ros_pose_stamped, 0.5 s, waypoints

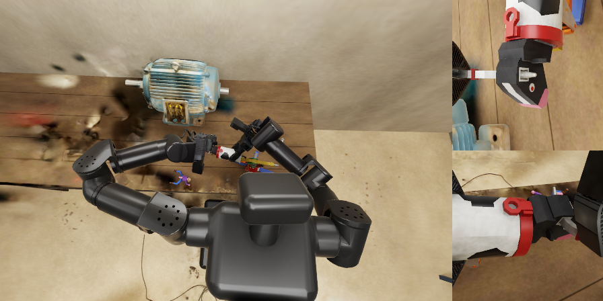R 326 85 166, -36 53 -77, 85 -16 -50, 64. L 397 189 238, 53 -14 -84, 17 98 -6, 8. Camera 50 92 1179, 29 2 -96, 8 -100 0
right_pose: {position: {x: 0.3260, y: 0.0850, z: 0.1663}, orientation: {x: -0.762, y: -0.552, z: -0.013, w: 0.339}}
right_gripper: {position: 0.0642}
left_pose: {position: {x: 0.3966, y: 0.1890, z: 0.2380}, orientation: {x: 0.073, y: 0.956, z: -0.052, w: 0.280}}
left_gripper: {position: 0.0078}

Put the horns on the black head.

right_pose: {position: {x: 0.3262, y: 0.0853, z: 0.1662}, orientation: {x: -0.763, y: -0.554, z: -0.012, w: 0.333}}
right_gripper: {position: 0.0236}
left_pose: {position: {x: 0.3921, y: 0.1883, z: 0.2243}, orientation: {x: 0.079, y: 0.988, z: -0.039, w: 0.124}}
left_gripper: {position: 0.0000}
